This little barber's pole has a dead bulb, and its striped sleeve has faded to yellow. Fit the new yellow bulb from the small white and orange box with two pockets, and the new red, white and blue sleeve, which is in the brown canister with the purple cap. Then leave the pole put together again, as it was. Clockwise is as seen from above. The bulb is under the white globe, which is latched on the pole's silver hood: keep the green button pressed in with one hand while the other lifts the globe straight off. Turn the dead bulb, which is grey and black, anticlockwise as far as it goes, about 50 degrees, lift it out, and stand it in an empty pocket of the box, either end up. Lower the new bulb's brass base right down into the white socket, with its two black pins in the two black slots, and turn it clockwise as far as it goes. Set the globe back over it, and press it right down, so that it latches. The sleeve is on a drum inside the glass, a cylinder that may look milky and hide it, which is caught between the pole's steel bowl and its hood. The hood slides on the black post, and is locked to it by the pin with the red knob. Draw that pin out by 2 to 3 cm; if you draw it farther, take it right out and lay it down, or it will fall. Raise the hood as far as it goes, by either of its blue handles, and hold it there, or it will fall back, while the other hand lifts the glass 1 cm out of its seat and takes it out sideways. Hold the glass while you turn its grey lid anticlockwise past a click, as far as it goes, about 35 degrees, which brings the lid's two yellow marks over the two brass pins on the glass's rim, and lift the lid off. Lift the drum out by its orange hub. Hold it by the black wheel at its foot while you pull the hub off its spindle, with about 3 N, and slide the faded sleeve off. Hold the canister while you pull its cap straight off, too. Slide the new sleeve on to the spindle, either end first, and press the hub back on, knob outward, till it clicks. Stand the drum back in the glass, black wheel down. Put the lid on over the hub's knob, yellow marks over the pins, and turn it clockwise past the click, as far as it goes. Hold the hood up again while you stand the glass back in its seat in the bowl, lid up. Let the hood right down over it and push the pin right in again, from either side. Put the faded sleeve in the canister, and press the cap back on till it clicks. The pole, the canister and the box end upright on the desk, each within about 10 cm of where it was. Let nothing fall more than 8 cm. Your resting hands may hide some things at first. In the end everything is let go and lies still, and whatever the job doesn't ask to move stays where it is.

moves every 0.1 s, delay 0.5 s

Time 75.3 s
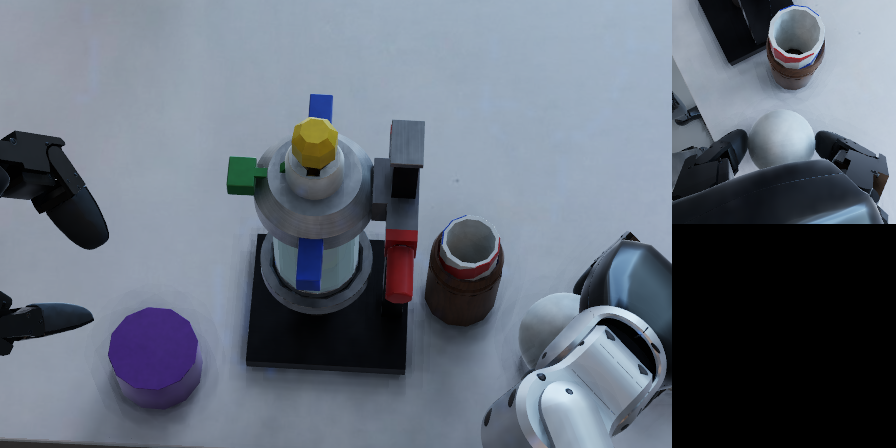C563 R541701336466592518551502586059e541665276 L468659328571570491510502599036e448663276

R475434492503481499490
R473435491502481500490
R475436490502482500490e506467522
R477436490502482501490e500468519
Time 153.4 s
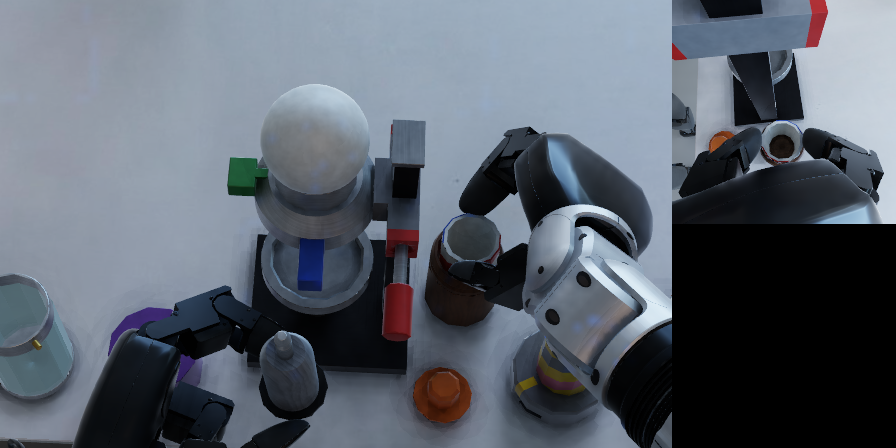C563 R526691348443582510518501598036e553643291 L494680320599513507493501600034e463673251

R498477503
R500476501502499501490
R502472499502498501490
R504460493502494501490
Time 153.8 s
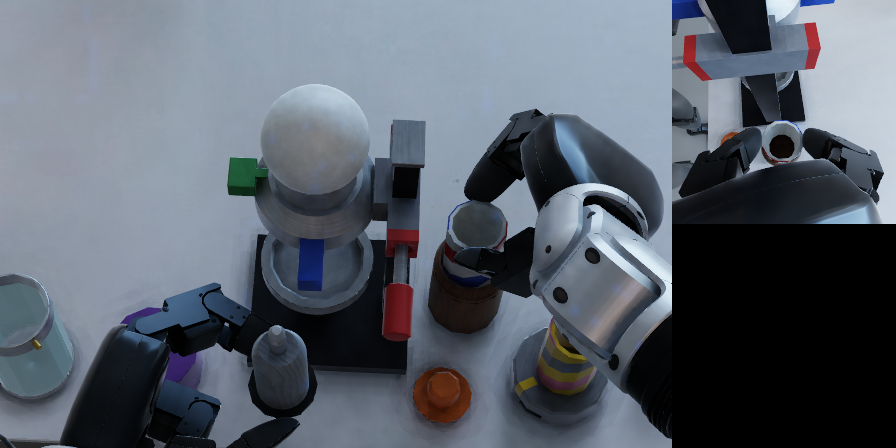C563 R526683348444582509518501598036e555640292 L494680319599515507493502600034e463673251

R506450488502490502490
R506440483502486502490
R505437480501484502490
R495440474501482501490
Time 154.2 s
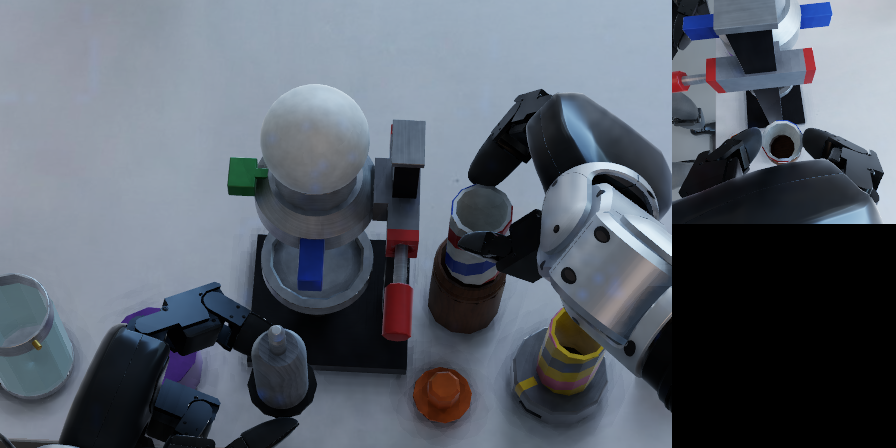C563 R527677348444582508517502599036e558635291 L494680320599516507493502600034e463673252

R485444470501481501490
R467458468501481502490
R457470469501483502490e492493506
R448480470501484502490e483499514
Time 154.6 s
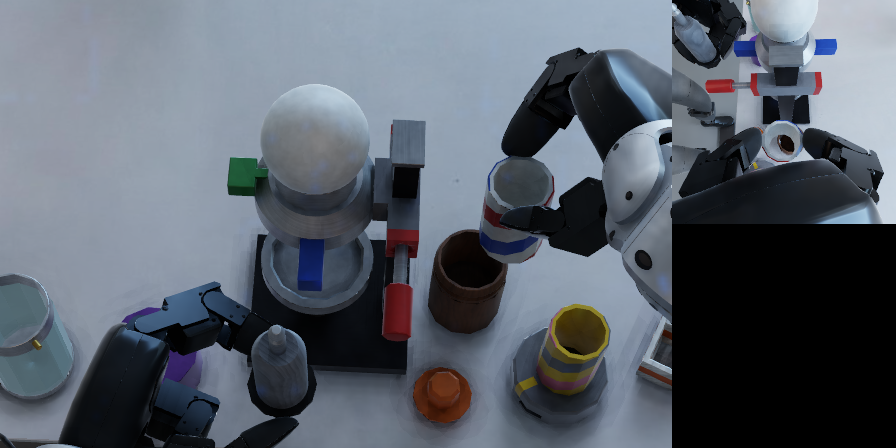C563 R531658343443582501504501600036e565626288 L494680320599516507493502600034e463673252

R446481473503486502490
R450483475504488502490
R451484475503489502490
R465490483503492502490
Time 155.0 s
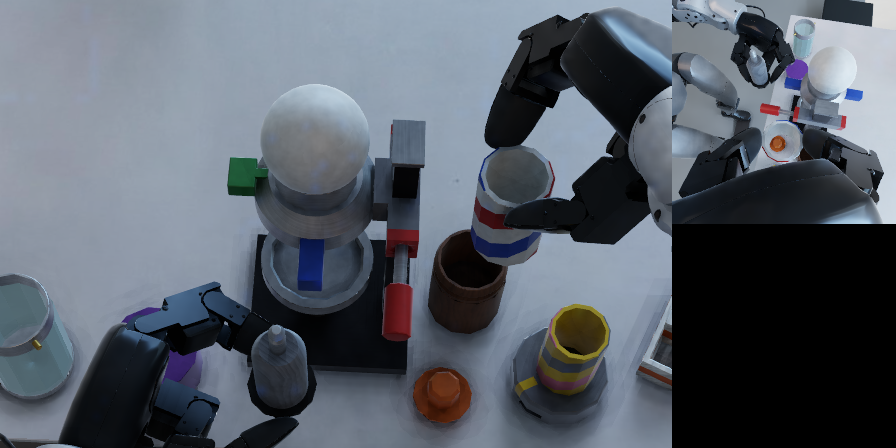C563 R522645332443581487481503598036e566617287 L494680320598516507493502600034e463673252

R477497490502495502490
R490497498502499502490
R495496500
R499494502
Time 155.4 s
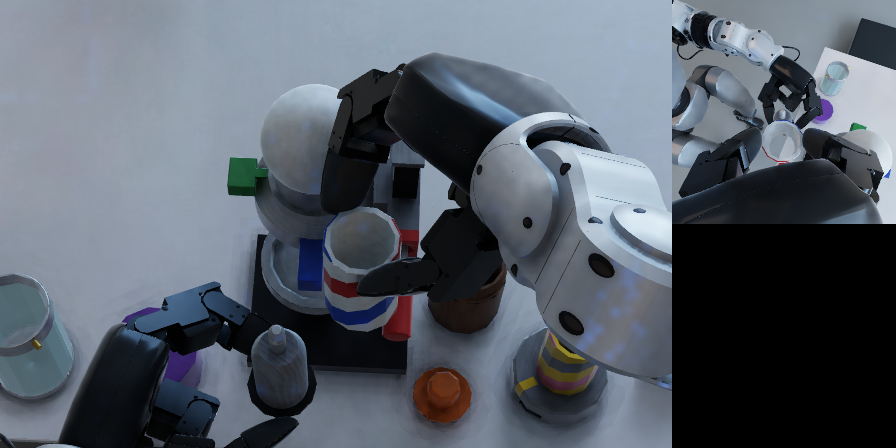C563 R502641323446581477463502593036e559618292 L494680320598516507493502600034e463673252

R499494502502500502490
R499493502502501502490
R499493502502501502490
R499494502
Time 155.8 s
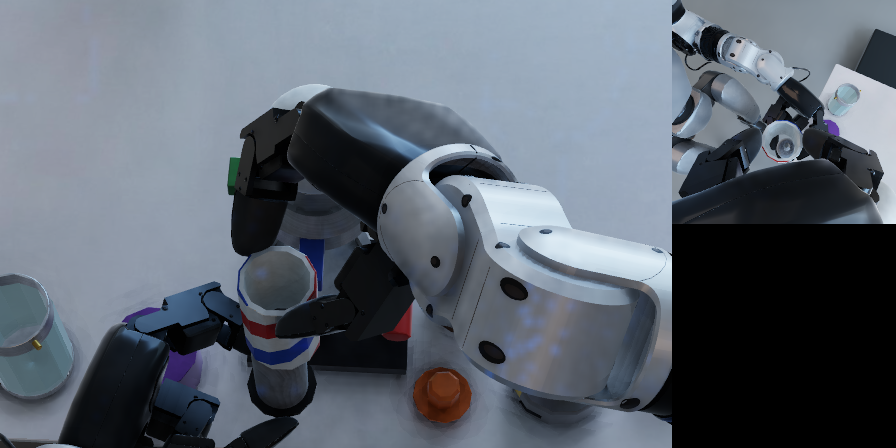C563 R497642320448581474458502591036e554618295 L494680320598516507493502600034e463673252

R499497501
R499498501
hold
hold
hold
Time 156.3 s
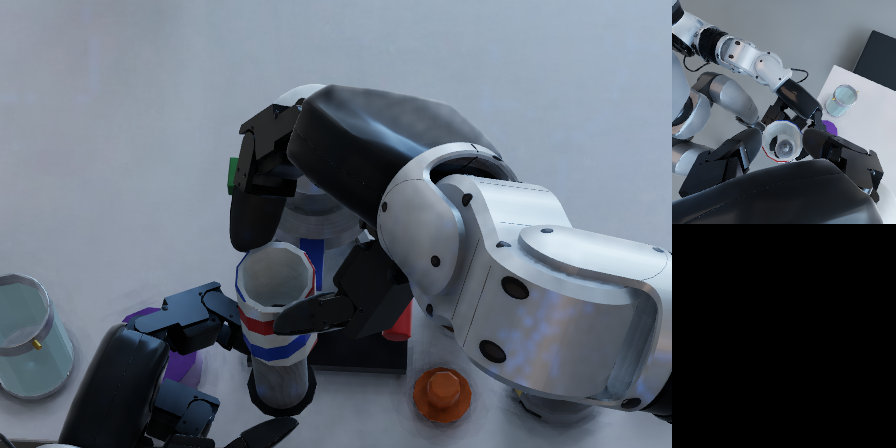C563 R497641320447581475459501591036e554618295 L494680320598516507493502600034e463673252

hold
R500503500501500500490
R500506499
R500506498
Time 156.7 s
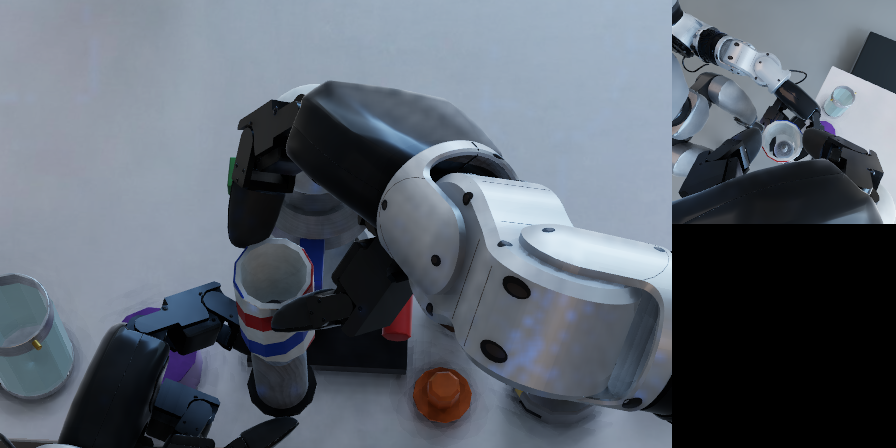C563 R496640320446581476459500591036e553618295 L494680320598516507493502600034e463673252

R500507498501499500490
R500508498
R499508498
R499508499
R499509500
R500508500e503500499
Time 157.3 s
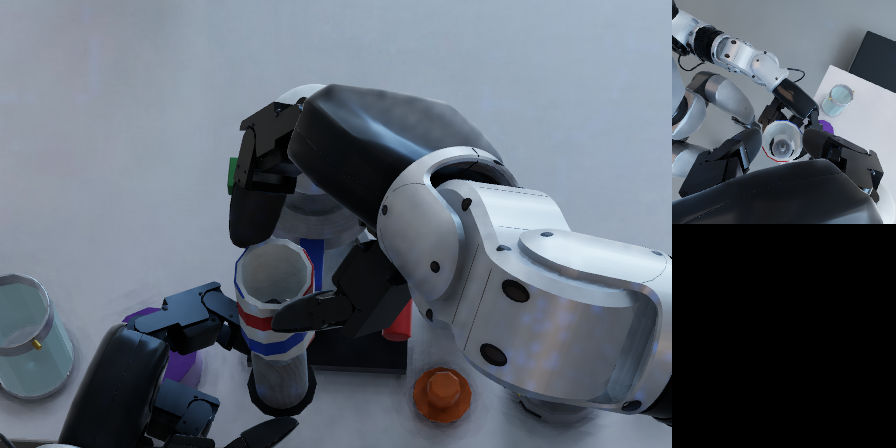C563 R496642320446581478460498592036e554619295 L494680320598516507493502600034e463673252

R500508499e503500499
R500510498
R500509499
R501510499
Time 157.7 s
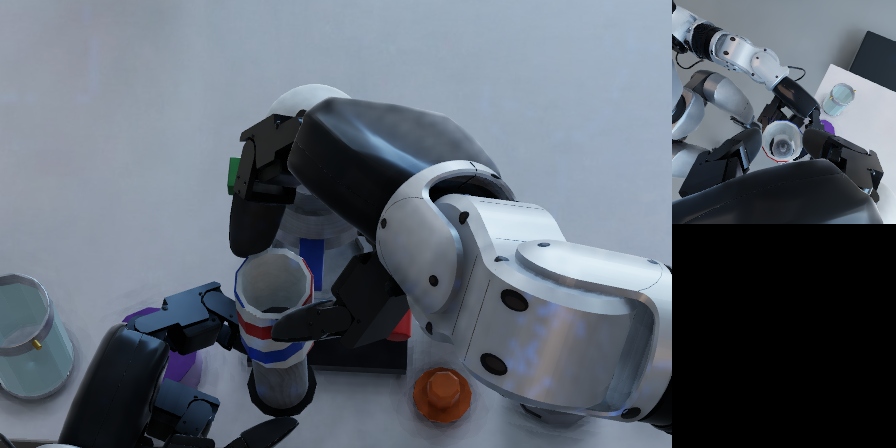C563 R496644320446581478460498592036e554620295 L494680320598516507493502600034e463673252

R500510499
R500509498
R500508499 L500497500
R500509499 L500494500
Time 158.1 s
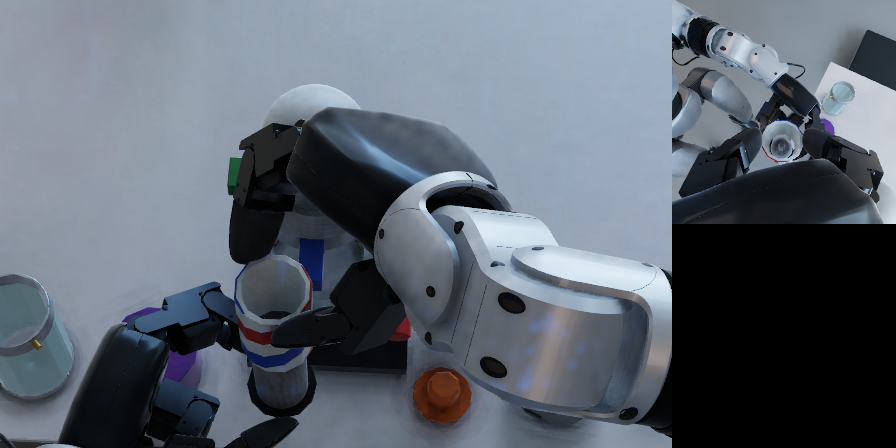C563 R496646320446581478459498591036e554621295 L494680320598516507493502600034e463673252

R500508499 L500494500
R500508499 L500494500
R500509498 L500494500
R500509499 L500495500
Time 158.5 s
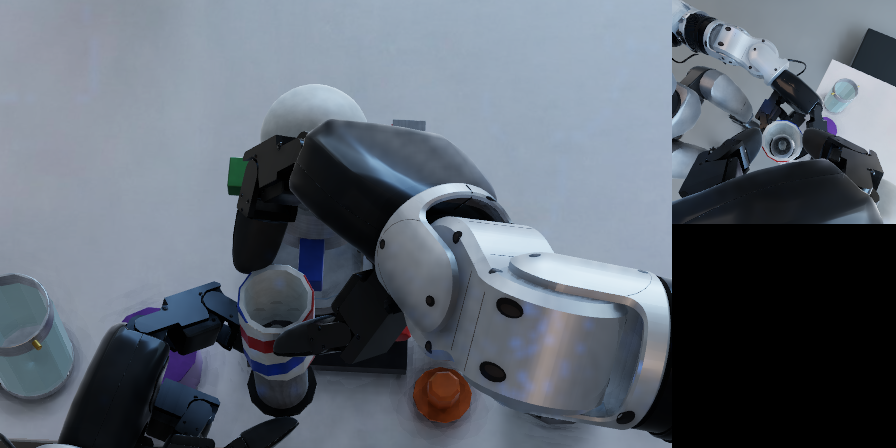C563 R496649320446581478460498591036e555623295 L494680320599516507493502600034e463673252

R500509498 L500495500
R500510499 L500494500
R500508499 L501495500
R500508499 L500494500
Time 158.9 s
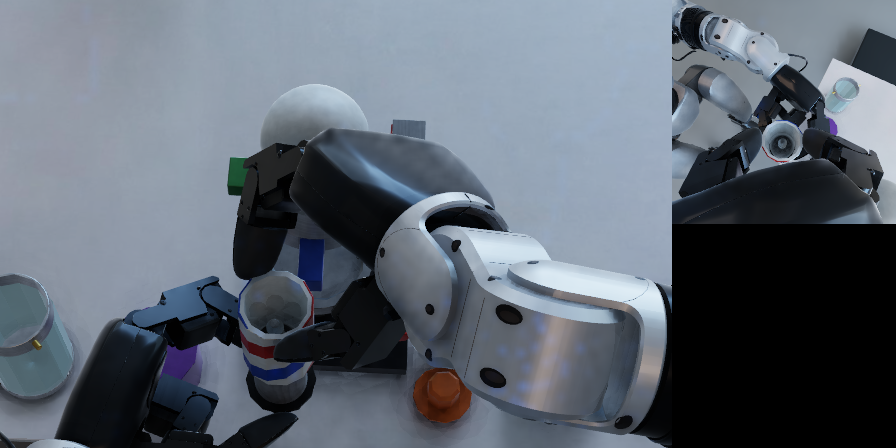C563 R496651320446581478460498591036e555624295 L493677320599516507493502600034e463673252

R500509499 L500493500
R500508498 L501494499
R500505499 L500498499
R500503499
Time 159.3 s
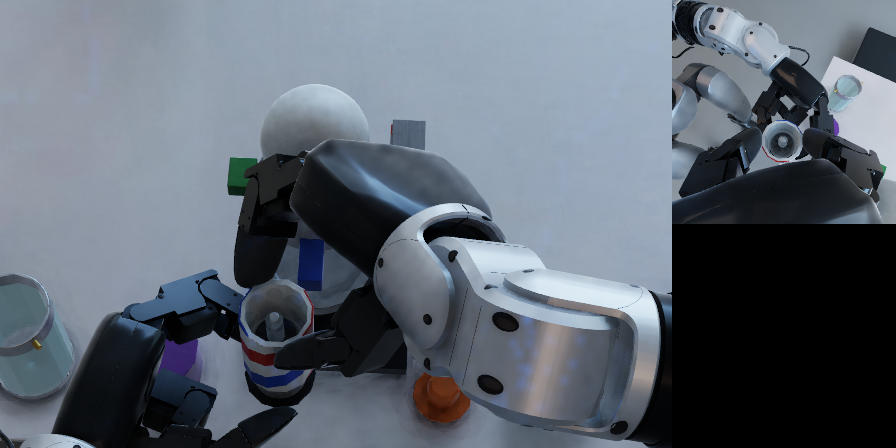C563 R496653320446581478459498591036e555626295 L493675320599516507493502600034e463673252

R500503498
R500503498
R500503498
R500502499
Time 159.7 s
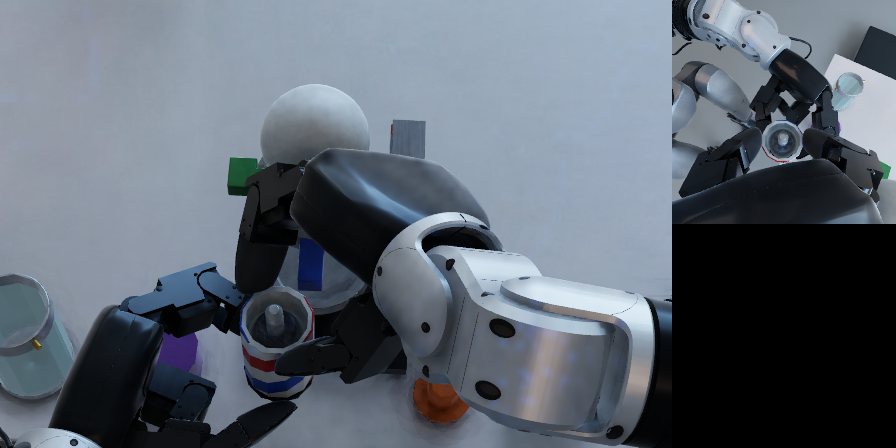C563 R496655320446581478460498591036e555627295 L493673320599516507493501600034e463673253

hold
hold
hold
hold
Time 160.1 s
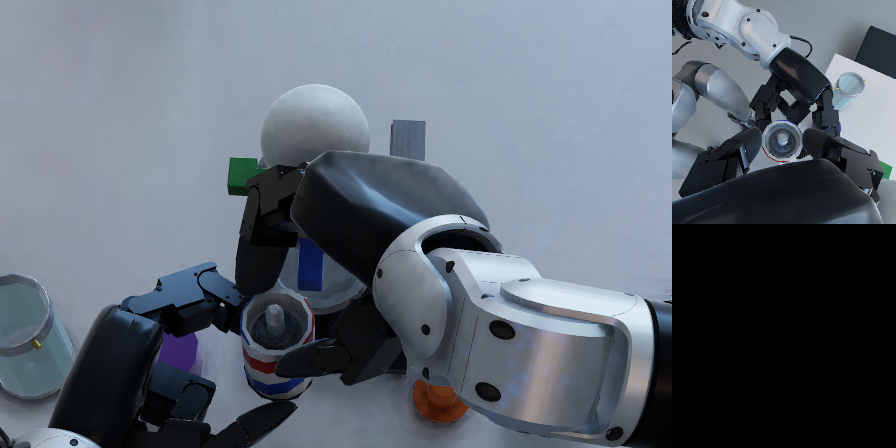C563 R496655320446581478459498591036e555627295 L493673320599516507493502600034e463673253

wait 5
R500500500500500500514
R500500500500500500506
R500500500500500500523
R500500500500500500522
R500499500501500500517
R500499500501500500512
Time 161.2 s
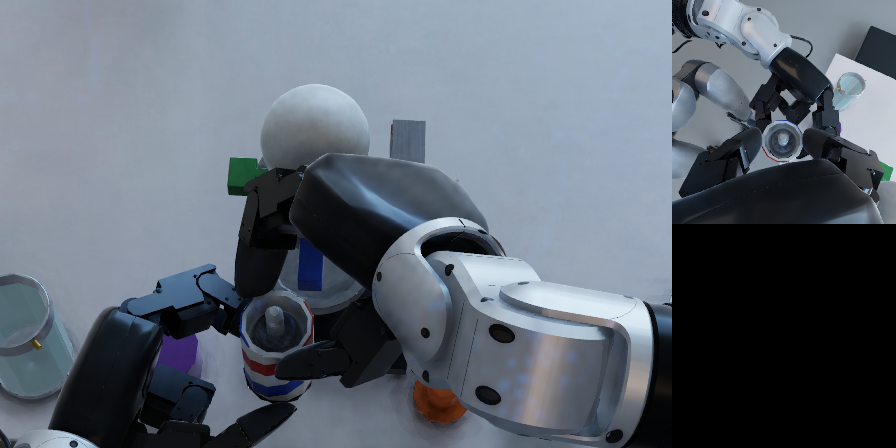C563 R496656320446581478459498591036e555627295 L493674319598516507493502600034e463673253

R500499500501500500509
R500499501500501500507
R500499501500501500506
R500499501500500501506
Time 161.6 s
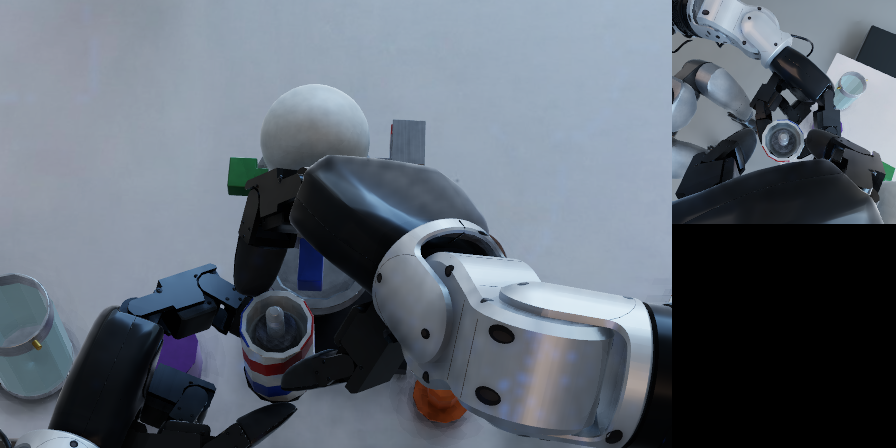C563 R496656320446581477459498591048e555627295 L493673319598516507493502600034e463673253

R500499500500500501505
R503493501500500501509
R506488503500500500509
R516479505499501500508
